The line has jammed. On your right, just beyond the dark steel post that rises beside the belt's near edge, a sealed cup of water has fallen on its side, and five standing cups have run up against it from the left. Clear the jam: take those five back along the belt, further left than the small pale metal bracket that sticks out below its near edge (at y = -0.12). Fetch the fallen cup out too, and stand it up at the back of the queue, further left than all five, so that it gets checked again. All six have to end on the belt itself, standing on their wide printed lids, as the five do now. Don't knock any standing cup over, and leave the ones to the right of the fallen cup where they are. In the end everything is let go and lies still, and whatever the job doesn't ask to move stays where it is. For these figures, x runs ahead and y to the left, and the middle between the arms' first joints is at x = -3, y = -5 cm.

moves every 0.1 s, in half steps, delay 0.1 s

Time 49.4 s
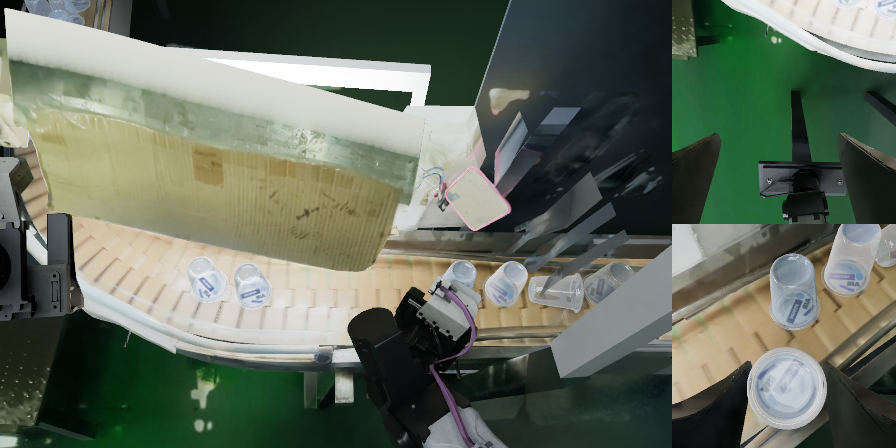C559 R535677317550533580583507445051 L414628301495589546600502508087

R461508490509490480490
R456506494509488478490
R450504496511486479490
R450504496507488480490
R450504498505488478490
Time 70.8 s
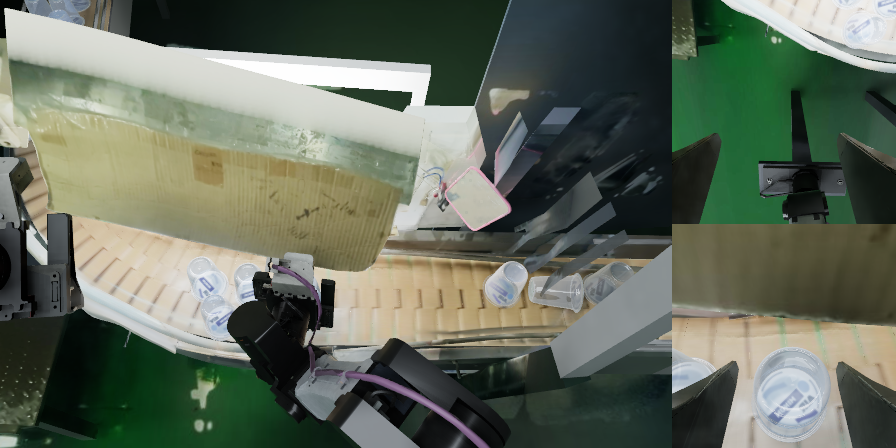C559 R484688336514527595599498486072 L414628301495589546600502508087

R500506500
R497492486500498500500
R495476474
R494454454
R495438442504500500500
R505444444
R516460451
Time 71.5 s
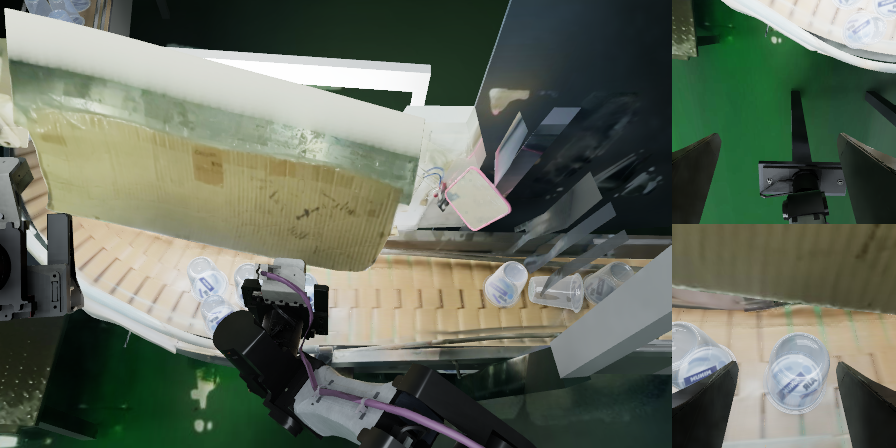C559 R481680329510527596599498490072 L414628301495589546600502508087

R546484454500506496500
R568500451500506496500
R584506454500506496492
R588510460500506496492
R587512466500506496495
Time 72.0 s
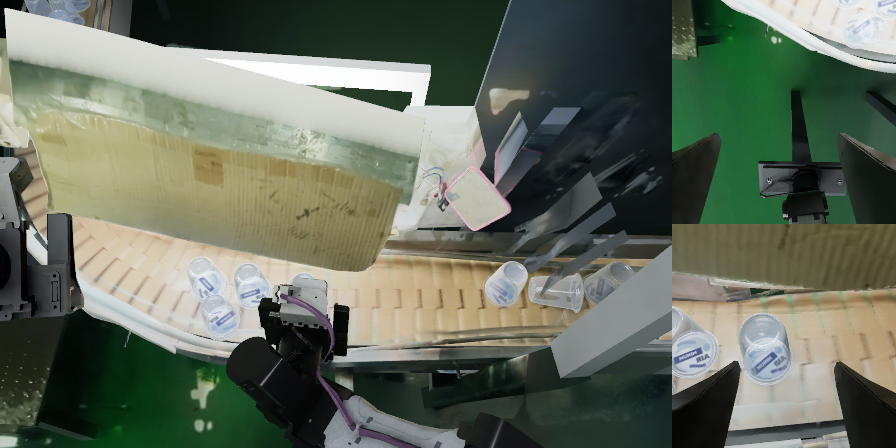C559 R490675320512526596599498488067 L414628301495589546600502508087

R591512472500508496500
R595514480498510496500
R597516482498510496500
R596518488498508494500
R594520492496506494500
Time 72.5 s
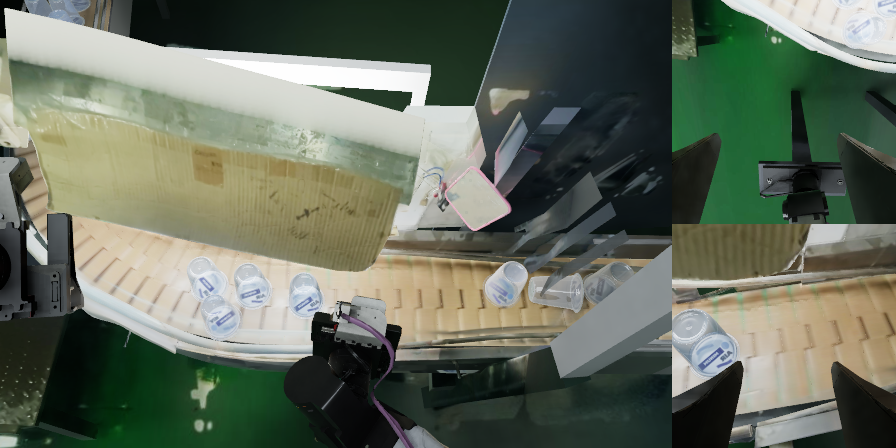C559 R508674315518524595598502482065 L414628301495589546600502508087

R584522494496502492500
R578522504496502492500
R577524514494502490500
R573526519491502488500
R569528527489502488500
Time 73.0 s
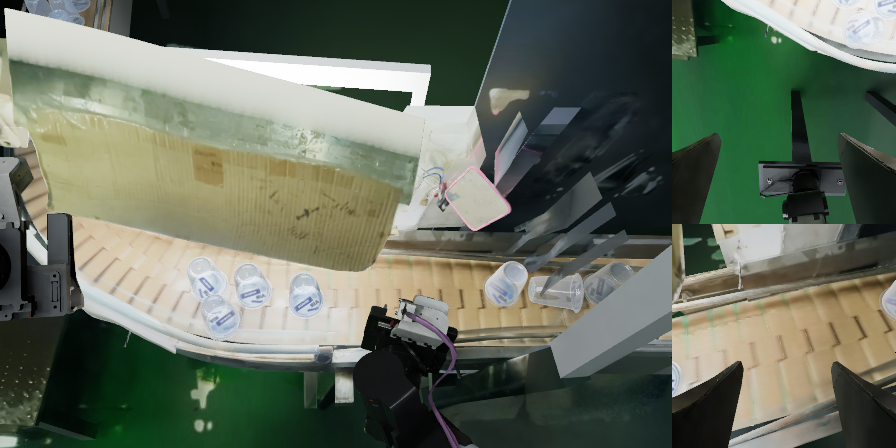C559 R527674317526522594596505472065 L414628301495589546600502508087

R566532533489502488500
R560538533487500489500
R558536535487500489500
R558524541490500492500
R556514547494502494500
